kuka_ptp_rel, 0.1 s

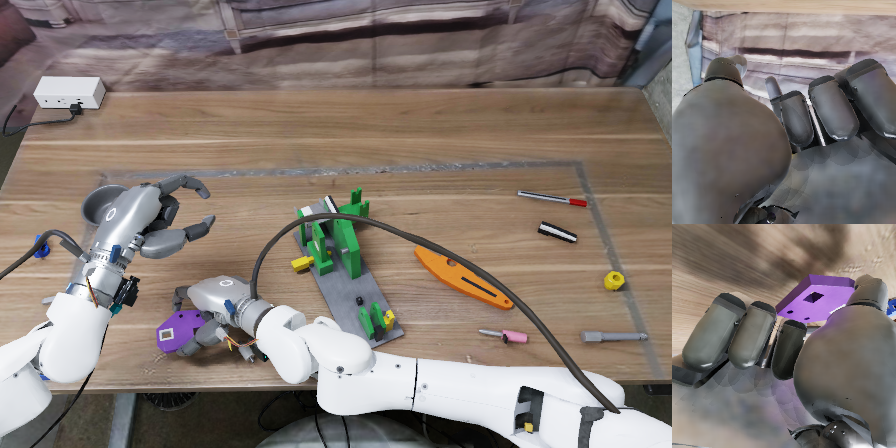R joints -22 -16 -82 -99 -19 -36 3, 400 272 47, -14 53 -84, -97 -23 3, 66, tips -51 -124 237, -50 -207 237, -14 -141 137, 7 -140 130, 21 -146 122. L joints 71 72 18 -111 -1 -13 34, 523 214 224, 44 -68 -59, 90 29 34, 27, tips -59 152 219, -59 188 219, -25 149 131, -6 151 126, 10 156 118. Camera 37 28 877, 57 -1 -82, -3 -100 0

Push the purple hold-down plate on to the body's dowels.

R: PTP_REL {A1 -1.47, A2 -1.74, A3 2.10, A4 -2.94, A5 1.42, A6 -1.32, A7 -0.51}
R: GRIP(22.9)
L: PTP_REL {A1 1.20, A2 -0.77, A3 -1.81, A4 -1.47, A5 3.57, A6 2.17, A7 -0.76}
L: GRIP(25.3)
